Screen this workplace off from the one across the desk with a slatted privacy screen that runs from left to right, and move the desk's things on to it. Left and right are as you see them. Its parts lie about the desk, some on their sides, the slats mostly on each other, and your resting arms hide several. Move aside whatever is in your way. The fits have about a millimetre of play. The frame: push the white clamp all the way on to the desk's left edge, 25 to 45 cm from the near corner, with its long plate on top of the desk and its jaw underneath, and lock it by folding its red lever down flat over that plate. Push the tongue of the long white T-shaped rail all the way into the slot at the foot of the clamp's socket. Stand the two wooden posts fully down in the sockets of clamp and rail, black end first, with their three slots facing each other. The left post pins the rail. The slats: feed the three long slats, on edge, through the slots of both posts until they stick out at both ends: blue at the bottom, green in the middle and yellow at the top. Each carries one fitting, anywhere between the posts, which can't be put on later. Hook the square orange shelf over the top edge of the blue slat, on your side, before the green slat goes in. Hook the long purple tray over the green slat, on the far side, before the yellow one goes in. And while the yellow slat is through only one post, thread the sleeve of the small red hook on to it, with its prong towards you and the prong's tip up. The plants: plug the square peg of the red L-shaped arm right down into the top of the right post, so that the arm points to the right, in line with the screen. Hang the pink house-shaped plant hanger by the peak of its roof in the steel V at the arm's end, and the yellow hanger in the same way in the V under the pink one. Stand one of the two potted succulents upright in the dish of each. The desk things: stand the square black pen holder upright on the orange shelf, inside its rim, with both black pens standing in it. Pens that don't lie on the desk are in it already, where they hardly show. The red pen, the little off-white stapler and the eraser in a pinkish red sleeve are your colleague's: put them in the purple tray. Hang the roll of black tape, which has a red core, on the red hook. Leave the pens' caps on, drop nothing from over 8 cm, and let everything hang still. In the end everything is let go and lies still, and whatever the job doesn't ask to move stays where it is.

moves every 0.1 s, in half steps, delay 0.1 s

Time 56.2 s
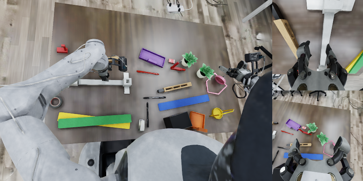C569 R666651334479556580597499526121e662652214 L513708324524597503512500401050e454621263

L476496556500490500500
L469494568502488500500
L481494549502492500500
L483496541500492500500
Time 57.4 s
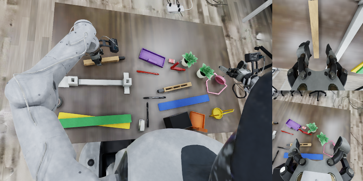C569 R666651334479556580597499526121e662652214 L503708343524597506525500403050e462618270

L497498514
L501496512
L503496508e505486508
L504496504e502488506
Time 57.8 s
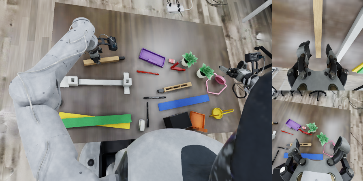C569 R666651334479556580597499526121e662652214 L502708345524597506525500403050e463617271

hold
hold
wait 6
L506514500500498500500
L508530499
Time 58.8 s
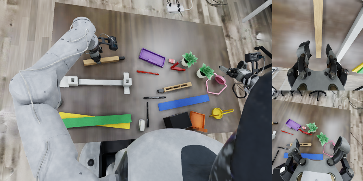C569 R666651334479556580597499526121e662652214 L503709345524597507526501403050e465617272

L508538497
L506536498
L506530498
L506528498
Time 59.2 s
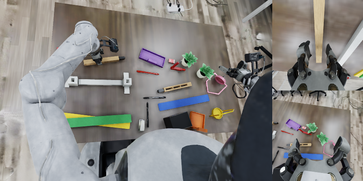C569 R666651334479556580597499526121e662652214 L505715346524597507526501403050e468620273

L502520498
L502514496
L500508496500500500460e502492506
L500506496500500500460e500490504
